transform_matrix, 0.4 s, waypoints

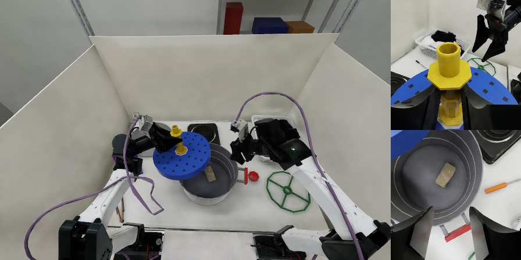R 296 -110 299, 48 59 -64, 78 -62 1, 50. L 314 129 379, 37 -91 18, -92 -34 18, 24. Camera -75 35 873, 65 4 -76, 3 -100 -2
right matrix: 0.395 0.782 0.483 0.296 0.508 -0.623 0.595 -0.110 0.766 0.010 -0.643 0.299; gripper: 0.050
left matrix: 0.100 -0.923 0.372 0.314 0.229 -0.342 -0.911 0.129 0.968 0.177 0.177 0.379; gripper: 0.024

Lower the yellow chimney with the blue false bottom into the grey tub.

right matrix: 0.158 0.932 0.327 0.284 0.583 -0.355 0.730 -0.076 0.797 0.075 -0.600 0.352
left matrix: -0.037 -0.987 0.154 0.305 0.044 -0.155 -0.987 0.046 0.998 -0.029 0.049 0.329; gripper: 0.000
